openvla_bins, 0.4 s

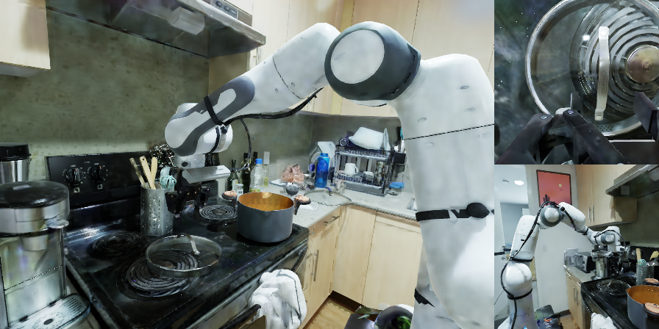R -181 169 747, -7 98 17, -70 8 -71, 57. Camera 432, 6 -98 -17

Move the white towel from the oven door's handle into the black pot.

206 139 126 128 122 127 233
